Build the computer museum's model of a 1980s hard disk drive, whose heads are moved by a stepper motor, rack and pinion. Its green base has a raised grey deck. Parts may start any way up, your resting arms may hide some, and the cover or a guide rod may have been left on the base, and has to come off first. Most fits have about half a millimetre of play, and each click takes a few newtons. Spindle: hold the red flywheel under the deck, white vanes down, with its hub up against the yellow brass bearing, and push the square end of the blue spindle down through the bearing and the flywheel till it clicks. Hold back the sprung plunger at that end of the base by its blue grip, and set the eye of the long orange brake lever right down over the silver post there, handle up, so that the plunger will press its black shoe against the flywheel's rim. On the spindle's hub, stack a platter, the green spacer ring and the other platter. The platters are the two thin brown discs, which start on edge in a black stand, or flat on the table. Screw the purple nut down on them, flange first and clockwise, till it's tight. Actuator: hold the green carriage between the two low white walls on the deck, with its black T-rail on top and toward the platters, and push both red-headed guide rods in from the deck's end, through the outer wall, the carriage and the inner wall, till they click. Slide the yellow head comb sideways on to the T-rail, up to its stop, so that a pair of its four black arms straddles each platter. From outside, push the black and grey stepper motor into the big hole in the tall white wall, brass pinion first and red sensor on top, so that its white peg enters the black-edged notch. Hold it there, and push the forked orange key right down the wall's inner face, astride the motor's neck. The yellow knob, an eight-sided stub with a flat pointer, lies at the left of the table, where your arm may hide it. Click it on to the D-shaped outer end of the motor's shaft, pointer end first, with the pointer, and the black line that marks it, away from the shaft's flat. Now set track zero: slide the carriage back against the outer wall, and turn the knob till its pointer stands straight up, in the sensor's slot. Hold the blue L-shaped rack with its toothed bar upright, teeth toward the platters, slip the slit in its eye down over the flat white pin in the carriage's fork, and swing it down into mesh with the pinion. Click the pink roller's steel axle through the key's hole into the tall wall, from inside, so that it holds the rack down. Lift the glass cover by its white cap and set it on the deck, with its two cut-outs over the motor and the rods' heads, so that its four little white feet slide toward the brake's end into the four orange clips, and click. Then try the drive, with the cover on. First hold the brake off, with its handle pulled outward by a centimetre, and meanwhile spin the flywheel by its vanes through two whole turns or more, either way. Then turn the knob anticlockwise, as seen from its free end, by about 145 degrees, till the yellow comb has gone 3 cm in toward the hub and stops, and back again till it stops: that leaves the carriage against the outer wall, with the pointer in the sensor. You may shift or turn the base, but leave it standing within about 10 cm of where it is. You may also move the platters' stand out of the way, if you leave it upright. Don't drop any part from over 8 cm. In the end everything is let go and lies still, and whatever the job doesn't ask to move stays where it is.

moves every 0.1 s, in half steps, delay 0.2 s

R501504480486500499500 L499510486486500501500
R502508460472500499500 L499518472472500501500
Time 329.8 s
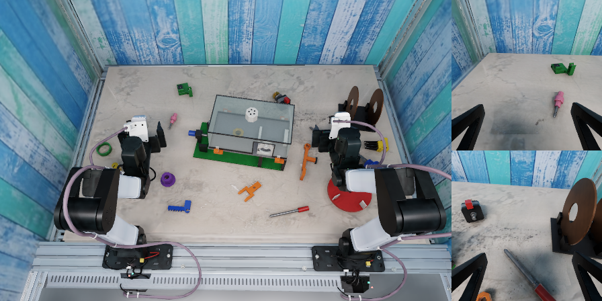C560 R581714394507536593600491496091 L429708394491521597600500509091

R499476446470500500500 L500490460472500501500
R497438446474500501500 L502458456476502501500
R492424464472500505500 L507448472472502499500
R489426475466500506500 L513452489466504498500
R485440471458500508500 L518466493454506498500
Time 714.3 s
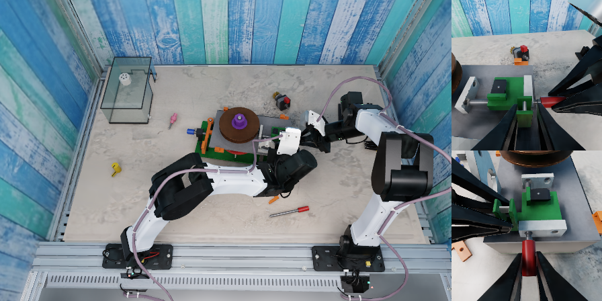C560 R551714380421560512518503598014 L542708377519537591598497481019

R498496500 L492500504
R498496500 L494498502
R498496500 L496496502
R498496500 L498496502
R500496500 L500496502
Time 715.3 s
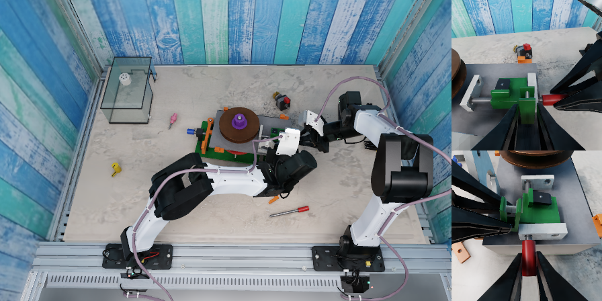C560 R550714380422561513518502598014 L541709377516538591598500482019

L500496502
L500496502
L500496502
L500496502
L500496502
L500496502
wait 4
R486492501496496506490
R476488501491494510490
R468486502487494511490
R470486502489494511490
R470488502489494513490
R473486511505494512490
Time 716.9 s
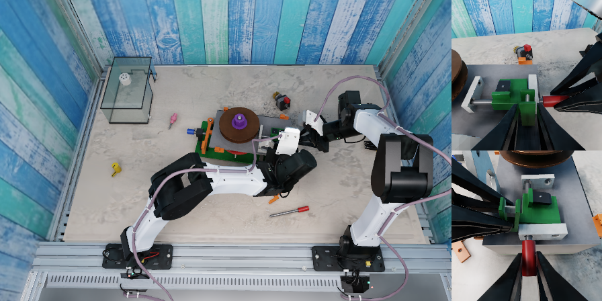C560 R550714380423562512518503598014 L541708377516538591598499483019

R473486519515494511490
R473484521520494509490
R473486513520492509490
R474486507520492509490
R474488501520492509490
R476486501516494509490
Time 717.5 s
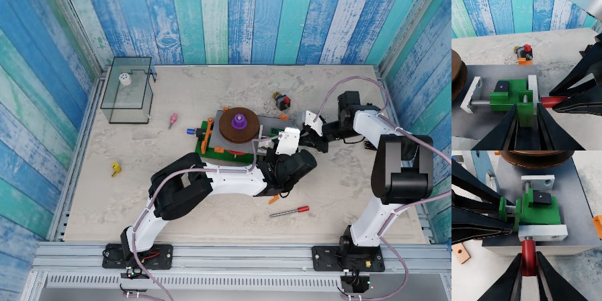C560 R549714380423562514518501598014 L541708377516538591598499483019

R476486503512494509490
R476486503508494508490
R476486503497494510490
R478486503489494511490
R478486503489494511490
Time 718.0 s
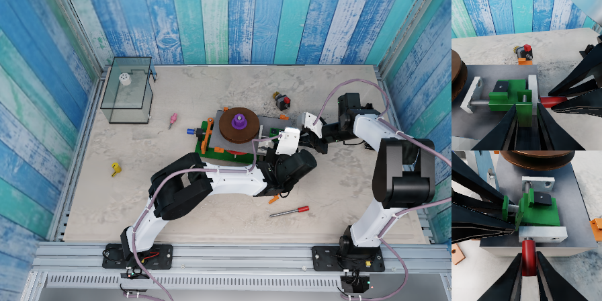C560 R549714380423562517518495598014 L541708377516538591598499483019

R476486503491492512490
R478486505495492512490
R478486505495492512490
R478486505495492512490
R478486505495492512490
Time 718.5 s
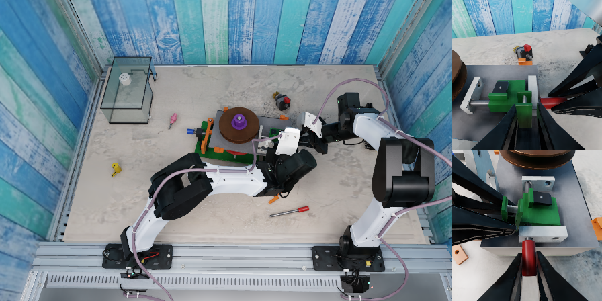C560 R549714380423562516518498598014 L541708377516538591598499483019

R478486505499492512490
R480486505503494512490
R478486505505494512490
R478486505505494512490
R474484503497492514490
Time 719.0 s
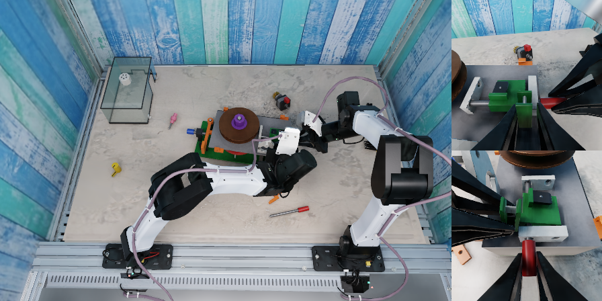C560 R549714380423562513518502598014 L541708377516538591598499483019

R470482498491492516490
R470480500491492516490
R470482500495492516490
R472480507511492515490
R471480515523492511490
R471478517527492511490
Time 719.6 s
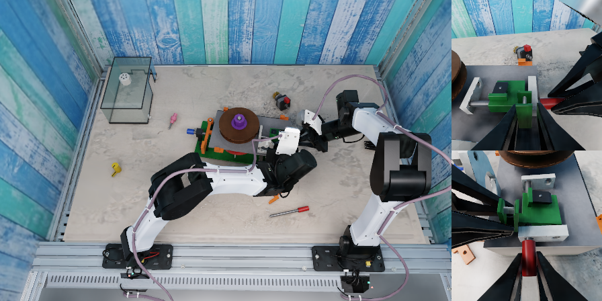C560 R549714379423563510518507598014 L541708377516537591598499483019

R472480509527492511490
R472480503530492510490
R474480495528492509490
R476480495524492509490
R476480497520492509490
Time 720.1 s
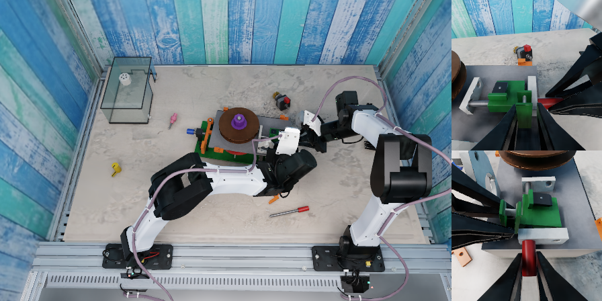C560 R548714380422562513518502598014 L541708377516537591598499483019

R476480497516492509490
R476480497507492510490
R476480497497492512490
R476480497499492512490
R476480497499492512490
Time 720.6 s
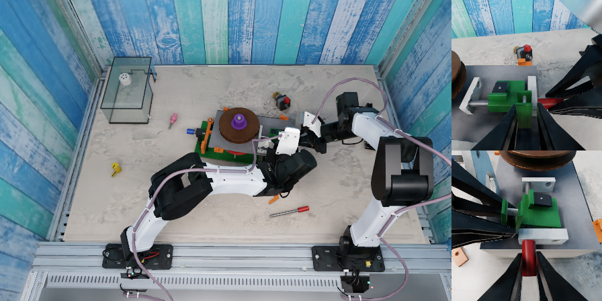C560 R548714380423562515518499598014 L541708377516537591598499483019

R476480499501492514490
R476480499501492514490
R476480499503492512490
R476480499503492512490
R478480499503492512490
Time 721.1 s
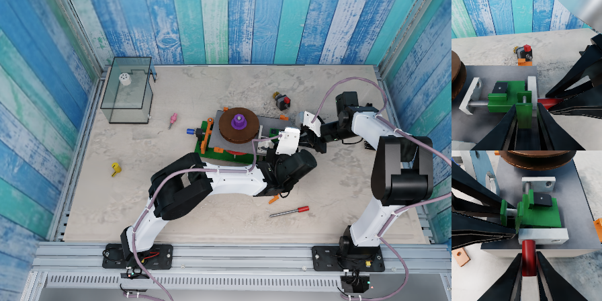C560 R548714380423562514518501598014 L541708377516537591598499483019

R478480499503492512490
R488490499502496506490 L498500500500500500495
R500500500498500498490 L494498502500500500495
L494498502500500500483
L494500502500500500485
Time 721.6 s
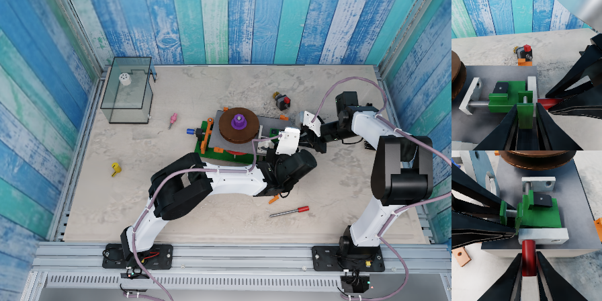C560 R548714380423562513518501598014 L541708377516537591598499483016

L494500500500500500487
L494500500500500500487
L494500500500500500487
R500498500500500500527 L496492502508500496490
R500498500500500500527 L500482504516500491490
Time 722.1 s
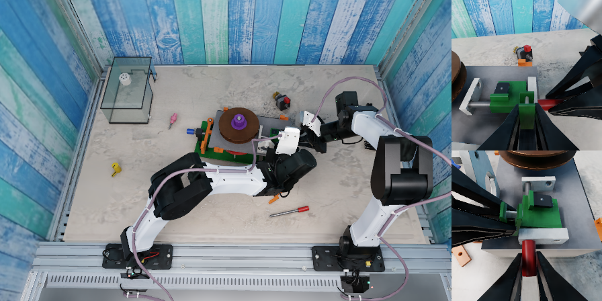C560 R548714379423563513518502598014 L541708377517537591598499483014

R504498496500500498521 L500482504520500491490
R528514495497504490500 L500484502520498493490
R539508490497504488500 L500482502522496491490
R545498488497504488500 L500482502522496491490
R557488481501502482500 L500482502523494489490
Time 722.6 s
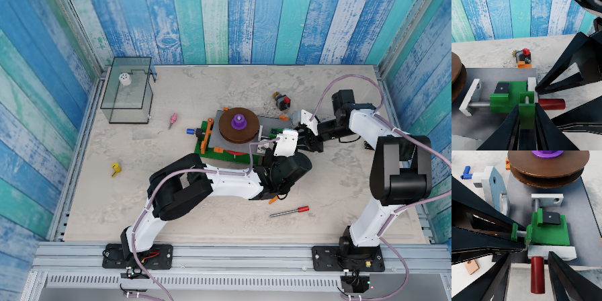C560 R544711377419558508513504599039 L540708377520532593598498480014

R571480474505500476500 L500482502525492489490
R573498452510492470494 L498490500522492491490
R568526429510488462494 L496498500520490493490
R564554419506484458500 L496502498516490495490
R561574405500484456500 L496502500514490497490
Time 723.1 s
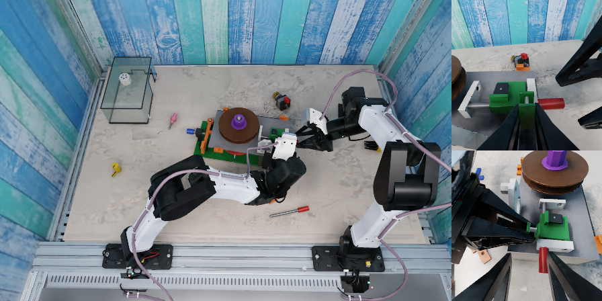C560 R549703373420559507509500600036 L540709376522525594597498477014

R563580405496484458500 L496502500510490497490
R561580403496484458500 L496502500510490497490
R561578401496482460500 L496502500508490496490
R559578399496482460500 L496502500508490496490
R559576399494482462500 L496502500508490496490
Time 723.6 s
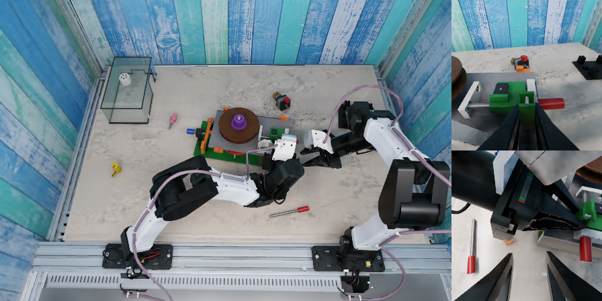C560 R552707357426568500495495600034 L540709376522522595597498477014

R555578405496484462500 L494500502508490498490
R552578415496486464500 L494500502506492498490
R550576424496488466500 L496500502504494500490
R547570440494492468500 L496500502
R541568452491496472500 L496500502
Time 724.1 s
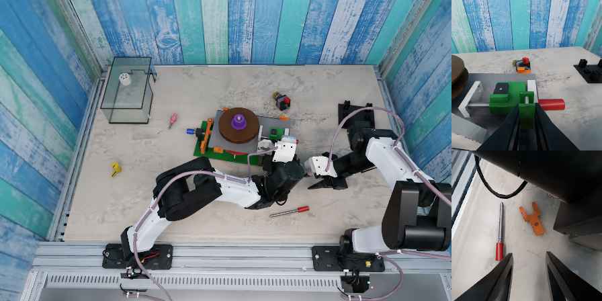C560 R555714341433574494483493598034 L540709376520519596598497480014

R534566462491498476500 L496500500
R532564468491500476500 L496500502
R531562476493502478500 L496500502
R529560479495502478500 L496500502
R527558479493502478500
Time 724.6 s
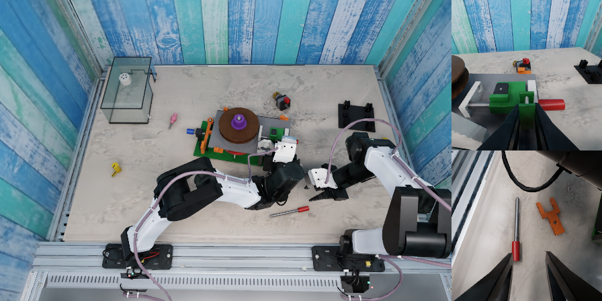C560 R555718335435575490479496598034 L540709376520518596598497480014

R527558479493502478500
R527556481493504478500
R529552481493504478500
R531548486493506478500
R533544488493506478500
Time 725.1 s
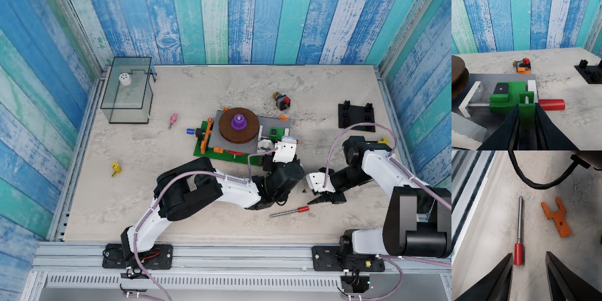C560 R555721333435575488478496597034 L540709376520518596598497480014

R533544486493506478500
R533544486493506478500
R533544484493506478500
R533538488495504478500
R526526495497502482500
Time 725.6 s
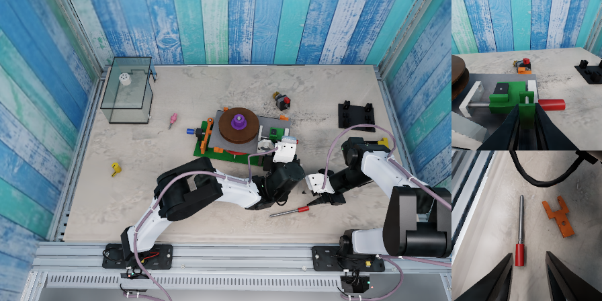C560 R555723333436576488478497598034 L540709376520518596598497481014

R522518499499500486500
R516512499499500490500
R510508497498500494500
R506504496
R502502496
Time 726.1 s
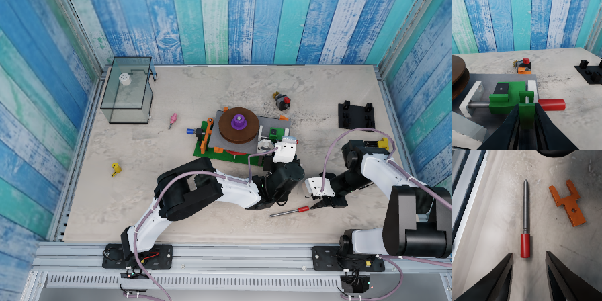C560 R558726332442580488479500598034 L540709376519518596598497481014

hold
hold
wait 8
R494518508504500500500
R489532515506500500500
R487542525510500501500
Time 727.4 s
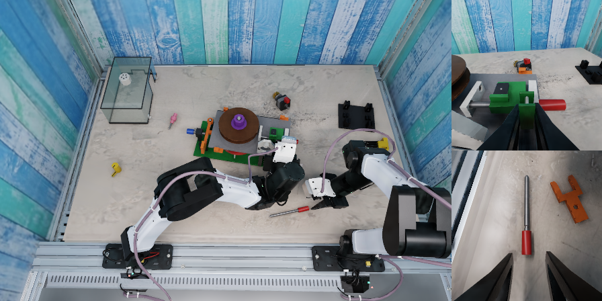C560 R558727331443581487479501598034 L540709376519518597598497481014

R488532533514500501500
R487526527512500501500
R487520519508502500500
R486520509
R488518507502502502500
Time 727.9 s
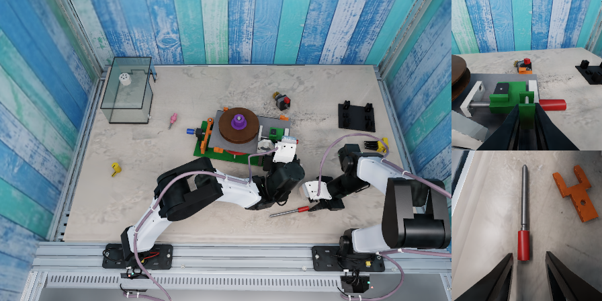C560 R557733332443581488479499598034 L540709376519518597598498481014

R490512509
R490510507502500502500
R488506501500500502500
R488508497
R490504499
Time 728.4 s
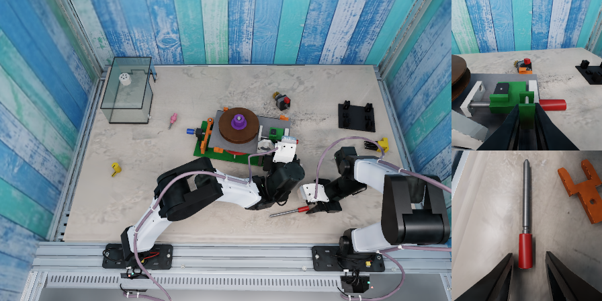C560 R556736331443581487479501598034 L540709376519518597598497481014

R492502506
R494502508
R494502508
R494502508
R494502508
R494502506
R496502506
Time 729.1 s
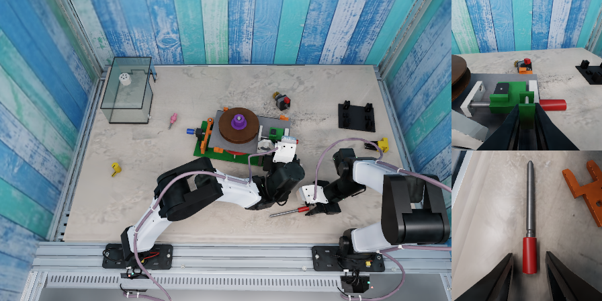C560 R556737330443581486479502598034 L540709376519518597598497481014

R498502504
hold
hold
hold
R500502502500498498477
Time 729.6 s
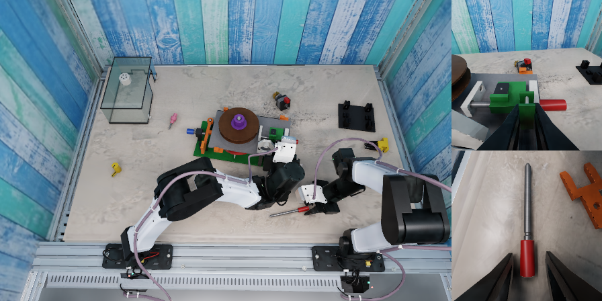C560 R555737331442581487479501598034 L540709376519518597598497482014

R500502502500498498477
R502502504500498498488
R504502504
R504502504
R504502504
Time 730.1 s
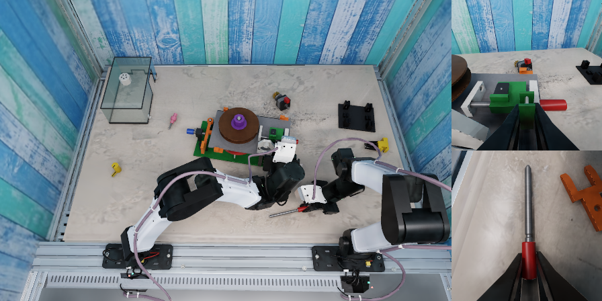C560 R555737330442580486479501598014 L540709376518518597598497482014

R504502504502498498486
R504502504502498498486
R504502504502498498487
R504502504
R506502504
R507486490496496498490
R507470476490494497490
R524450491496496496490
R541432512502498494490
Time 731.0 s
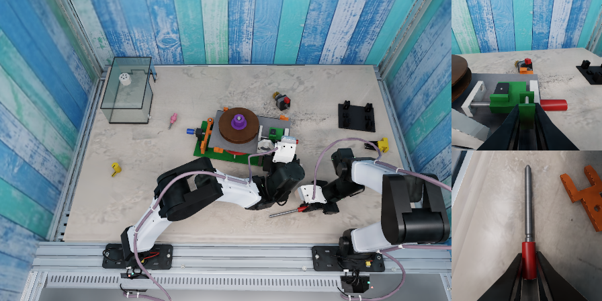C560 R555737330442580486479502598014 L539709376518518597598498482014

R556426541516504491490
R564432545523506487490
R560444535521506485490
R566452533523508479490
R572456540527512475490
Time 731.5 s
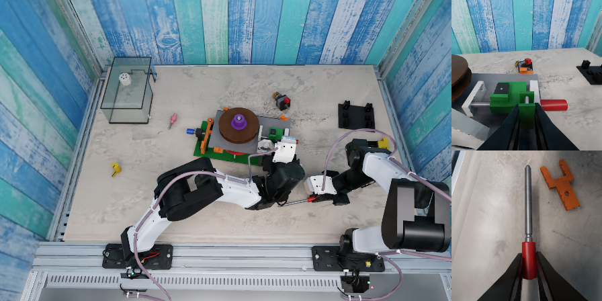C560 R562729337445583494483496598014 L539709376518518597598498482014

R560462533523510477490
R566458535525510475490
R574456542528512471490
R570456542527512473490
R576450544532514470490
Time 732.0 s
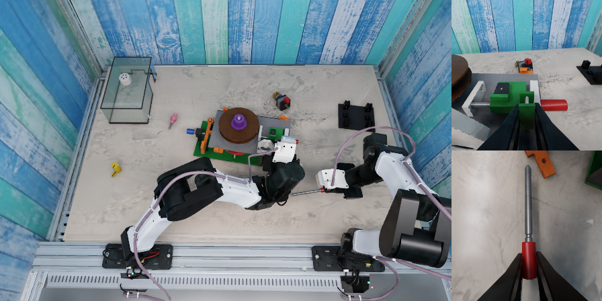C560 R573725343455589509490485598014 L539709376518518597598498482014

R582446544532516468490
R576446542532514470490
R582440542532514468490
R586436538532516466490
R582436534530516465490
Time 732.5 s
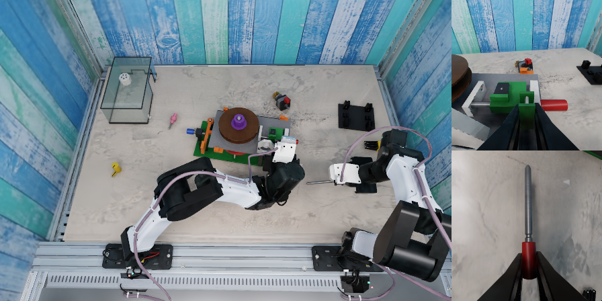C560 R585721348470592525498474596014 L539709376518518597598498482014

R589424531530522463490
R597414525528528463490
R564382541525526479490
R521356557522520495490
R469346556513516517490
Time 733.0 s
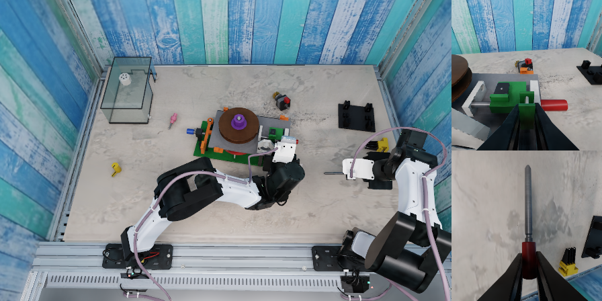C560 R598713352488592538505462592014 L539709376518518597598498482014

R432362539498516534490
R405380515484516547490
R394382501477518555490
R387382486473518557490
R385384474469520556490
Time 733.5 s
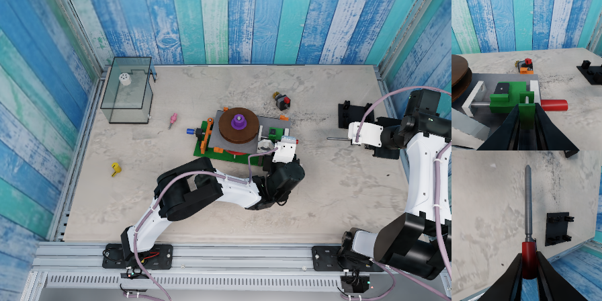C560 R592687365483588545515457589014 L539709376518518597598498482014

R408438491467510550490
R435488515468502542490
R463516518472500533490
R481530527483496523490
R490526532495492518490
